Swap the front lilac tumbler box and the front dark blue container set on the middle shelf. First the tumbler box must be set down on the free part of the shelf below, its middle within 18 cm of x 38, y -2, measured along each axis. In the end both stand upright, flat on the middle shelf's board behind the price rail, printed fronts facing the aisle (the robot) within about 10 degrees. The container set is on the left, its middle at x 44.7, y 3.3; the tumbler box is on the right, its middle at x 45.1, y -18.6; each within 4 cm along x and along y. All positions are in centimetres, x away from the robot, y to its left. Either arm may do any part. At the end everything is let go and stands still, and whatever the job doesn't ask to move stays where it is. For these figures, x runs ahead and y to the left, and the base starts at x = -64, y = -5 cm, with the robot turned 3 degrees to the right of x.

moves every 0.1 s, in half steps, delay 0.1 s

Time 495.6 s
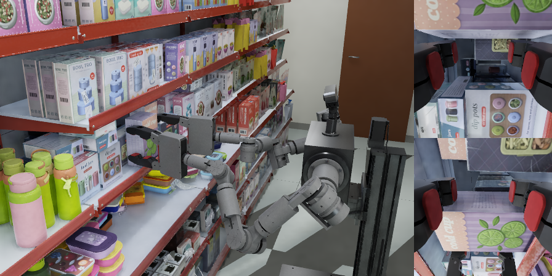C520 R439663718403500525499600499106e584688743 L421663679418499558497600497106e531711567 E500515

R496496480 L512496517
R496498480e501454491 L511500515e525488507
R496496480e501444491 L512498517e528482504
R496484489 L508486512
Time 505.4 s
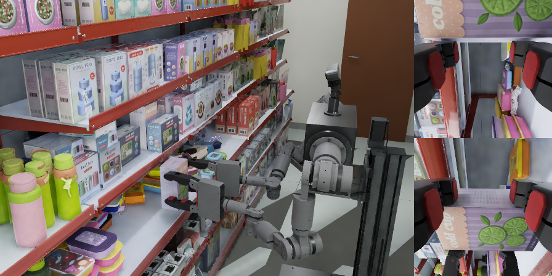C520 R471726731402501522500600499106e610706765 L456725692414500552498600496106e575723571 E500515

R498524501 L503524516
R497520499 L502520514
R494518500 L498518513
R487518500 L492520515
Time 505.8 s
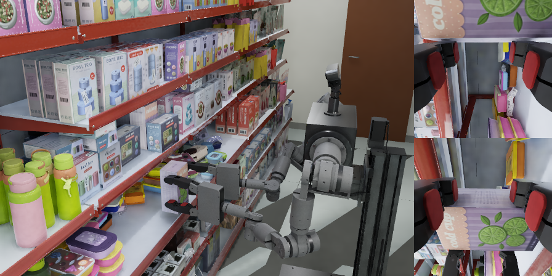C520 R471731733402501522500600499106e611707765 L456730694414500552498600496106e573723572 E500515

R485520500 L488520516
R487516500 L492516513
R485512498 L489514512
R480512498 L483514514
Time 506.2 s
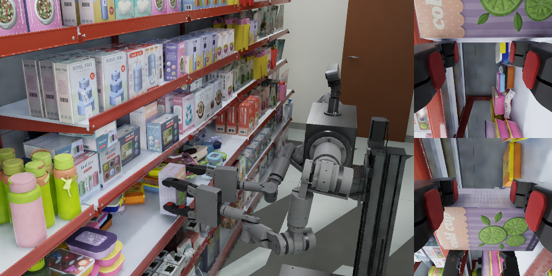C520 R468735735402501521500600499106e611707764 L453734696414500552498600496106e569721575 E500515

R477514499 L481514514
R480512498 L485512513
R487516493 L490516509
R492522494 L494522508
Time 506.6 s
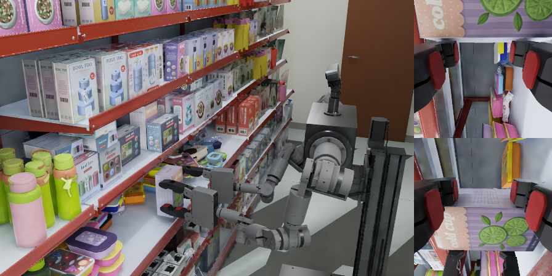C520 R464738737402500521500600500106e609706761 L449738698414500552498600496106e565719578 E500515

R493522492 L496522508
R494520494 L498520507
R497516490 L500516506
R499512490 L502514506
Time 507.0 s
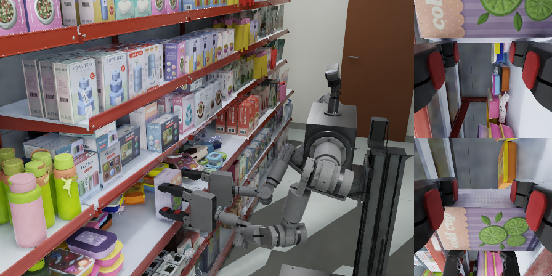C520 R463743737402500521500600500106e609707758 L448742699414501552498600496106e563717581 E500515

R499512492 L504512505
R499512490 L504514505
R501508496 L499508498
R503502501 L496502493
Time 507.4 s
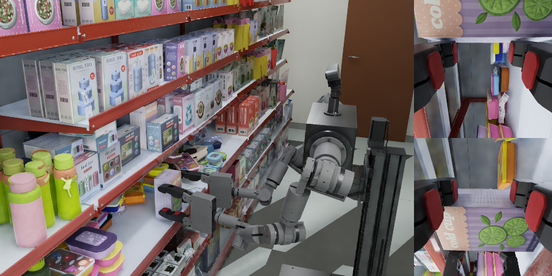C520 R463744738402499521499600499106e610707756 L448744699415500552497600496106e562716582 E500515

R503500503 L496502493
R502500506 L496502493
R502500506 L496502495
R502502506 L498502494
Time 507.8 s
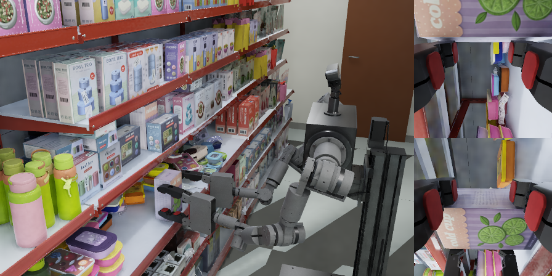C520 R463745737402500520500600499106e610707758 L447744698415500553497600496106e561716581 E500515

R502502508 L498500492
R502500506 L496500493
R501500508 L496500493
R501500508 L496502493
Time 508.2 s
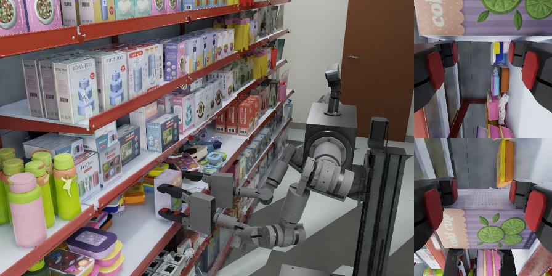C520 R464745738402500519500600499106e610707760 L447743698415500553497600497106e561716580 E500515

R502500508 L496502493
R502500508 L496502493
R501502508 L496500493
R501500508 L498500492
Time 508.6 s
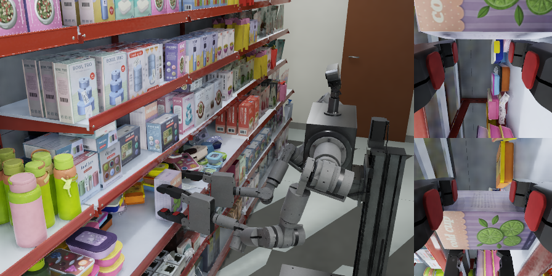C520 R464745739402500519500600499106e611707761 L447743697416499554497600497106e561716578 E500515

R502500508 L496500493
R502500508 L496502493
R502502506 L498502494
R501500502
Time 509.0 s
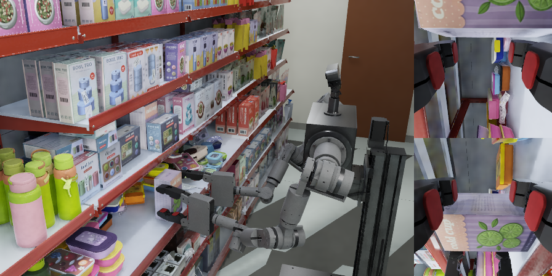C520 R465745741402500519500600499106e611707763 L446743696416499554497600497106e561717577 E500515

hold
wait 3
R510496497 L510496497
R520494491 L520494491
R524492490 L524492490
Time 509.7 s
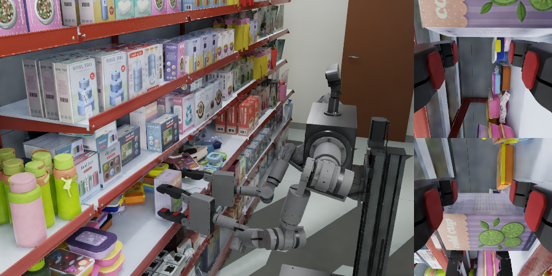C520 R466744740402500519499600499106e611707764 L448742695416499554497600497106e562718576 E500515

R521492493 L522496491
R521494493 L522496491
R525494492 L524496490
R524494490 L524496490
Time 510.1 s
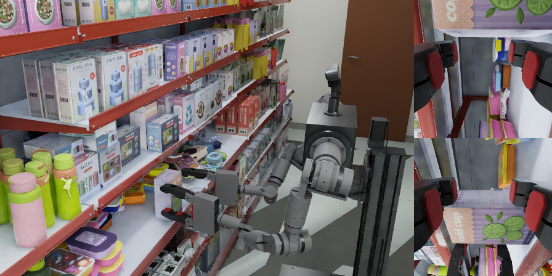C520 R470742739402499519499600499106e613708766 L452740693415499553497600497106e566720572 E500515

R520494491 L522496491
R521492493 L520492491e529512491
R523488495 L522492491e533512492
R523488495 L525490492
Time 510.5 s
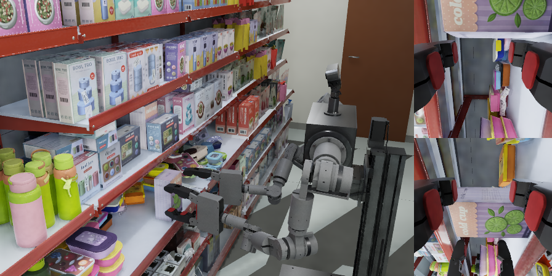C520 R475740737402500519499600499106e615709768 L457739691415500553498600497106e571723568 E500515

R520490496 L519492494
R513486500 L512486498
R508478506 L507478502
R507474508 L506476505
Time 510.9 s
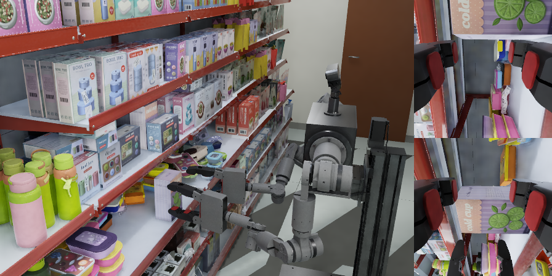C520 R479737736402500519500600499106e617709771 L461735690416499554497600497106e575724567 E500515

R505478509 L505482503
R505480509 L503482503
R505478509 L502478506
R503474510 L502474508
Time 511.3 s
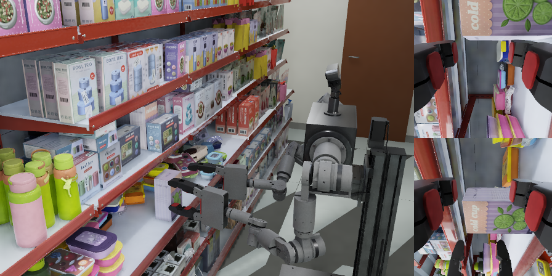C520 R481733737402500519500600499106e617709774 L461731690416499554497600496106e577725566 E500515

R502478508 L504480505
R503478510 L503480503
R504476511 L501478504
R504476511 L502476506
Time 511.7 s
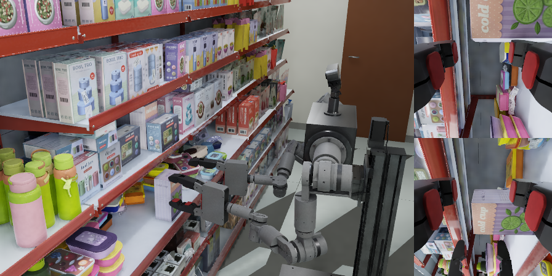C520 R481727739402500518500600499106e618707778 L462726692416499554497600496106e579725568 E500515

R503480510 L502478506
R503480510 L502478506
R503476510 L502476506e496500499
R503474510 L502476506e494500500
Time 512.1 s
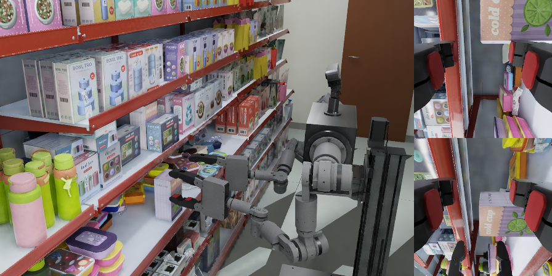C520 R482722741402500518500600499106e618706781 L462721693416500554497600496106e580725569 E500515

R503478510 L501480504
R503480510 L501480504502502499500
R503478510 L502478506
R503476510 L502476508
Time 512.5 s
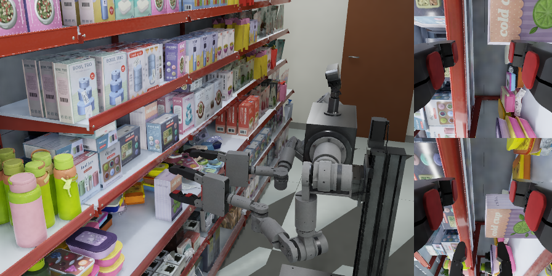C520 R483717743402500518500600499106e618705784 L462716693416500554497600497106e580725570 E500515

R503478510 L501480504
R503478510 L501478504
R503476510 L502476506
R503476510 L502476508
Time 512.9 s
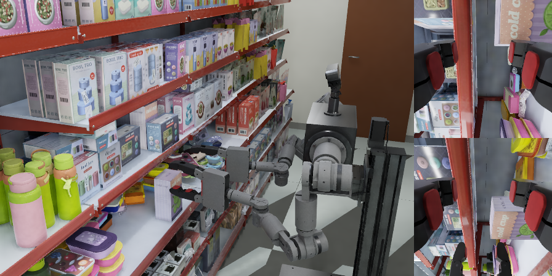C520 R483712745402500518500600499106e618703787 L463711695416499554497600497106e580725571 E500515

R503480510 L502480506
R501480510 L501478504e490498503
R501476510 L502476506e489498504
R503474510 L500476506
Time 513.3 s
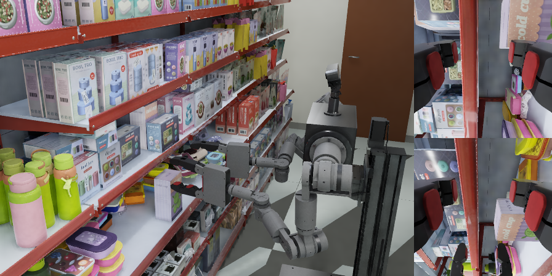C520 R484707747402500518500600499106e619702789 L464706696416500554498600497106e580724574 E500515

R503478510 L499478504
R501480510 L500478506500502500500
R501476510 L500476506
R501476510 L500476506
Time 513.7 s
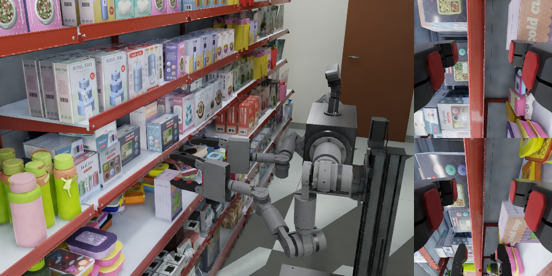C520 R484702749402500518500600499106e619700792 L463701697416500555497600497106e579724575 E500515

R501480510 L500480506
R499480511 L498480507
R499476511 L498476507
R499474511 L498474507
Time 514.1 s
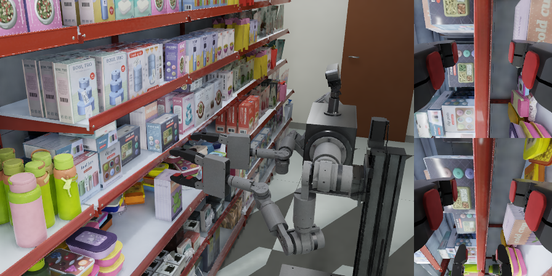C520 R484697751402500519500600499106e619699794 L463696699417500555497600497106e578723578 E500515

R499480511e504504501 L497478505
R499480511e506506500 L498478507e481494506
R499476511 L498476507e479494507
R499476511 L495476506
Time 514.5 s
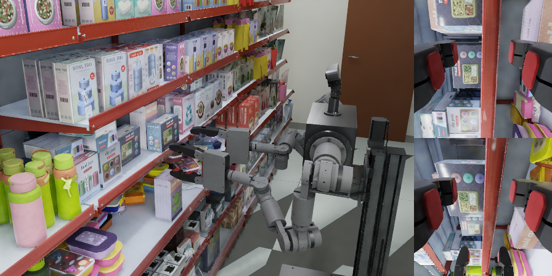C520 R484691754402499519499600499106e619698795 L463691700417499555497600497106e575722580 E500515

R499480509 L495480506
R499480509 L498480507
R497478511e499502498 L496476508500502500500
R497476511e501504497 L496474508
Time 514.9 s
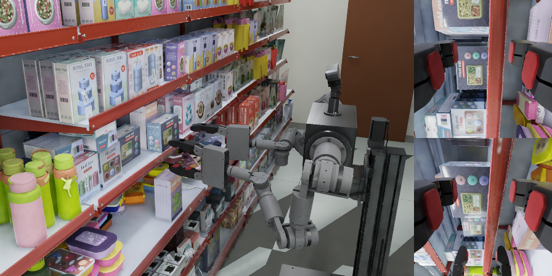C520 R483686755402500519500600499106e619697797 L462686702417500555497600497106e573720583 E500515

R499480509 L496478508
R497480509 L496480508
R497478511 L496478508e475488508
R497476511500502500500 L494476508e471488509
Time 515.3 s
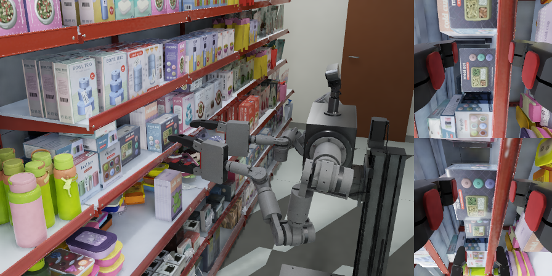C520 R483682758402500519500600499106e620696798 L462681703417499556497600497106e570719585 E500515

R497478511e498504494 L494478506
R495480510e503506497 L495478506
R495476510 L494476508
R495476512 L495474510
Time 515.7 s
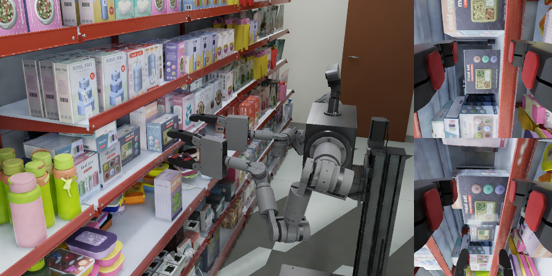C520 R482676761402499520499600499106e619695798 L461676705417500556497600497106e566716588 E500515

R497482511 L494478508e475486506
R497480509 L494480506e471486503
R495476510 L494478506
R495476512e501506496 L494476508500502500500
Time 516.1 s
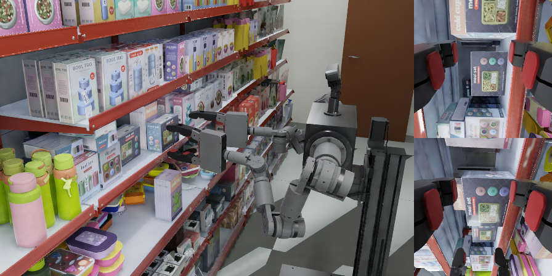C520 R481672763402500520500600499106e619694799 L460670707417499556497600498106e562713591 E500515

R495480512e502510493 L494478508
R495480510 L494480508
R495478510 L494476508
R495480512 L494476508e471478507
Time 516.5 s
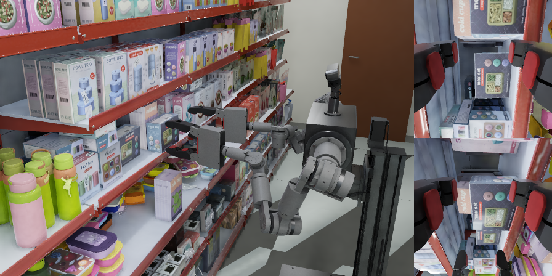C520 R480667766402500520500600499106e619693800 L459666709418499557497600497106e559710593 E500515

R497480509 L494480508e467480502
R497480509e496504493 L496476508
R495478510e495506491 L494476506
R495478510 L494476508
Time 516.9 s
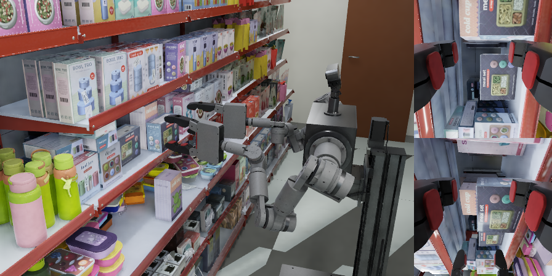C520 R479661768402500520499600499106e618692800 L457661710418499557497600497106e554706595 E500515

R497480509 L494478508
R497480509 L494478508e471478503
R495476512e493504492 L494478508e468474500
R495476512e492506488 L495472510
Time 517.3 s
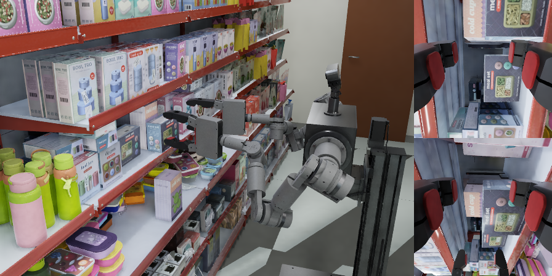C520 R478657770402500520500600499106e617691801 L456656712418499557497600498106e551702597 E500515

R496476508 L494478508500502500500
R497490505 L499490504
hold
hold
